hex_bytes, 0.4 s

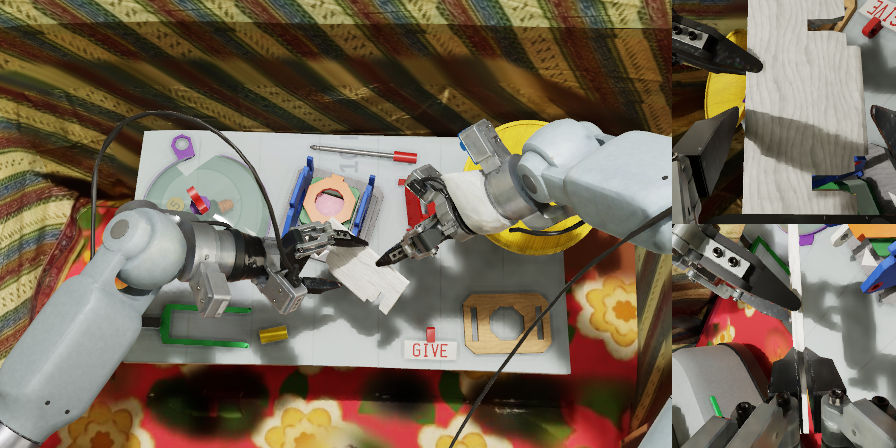R 63 1125 260, -66 71 -23, 52 66 54, 6. L 21 1151 261, 85 52 5, -42 74 -52, 83. Camera 1316, 0 96 27, 100 0 0

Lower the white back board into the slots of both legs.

800800800800800800FFF80C80275180580D7F8268
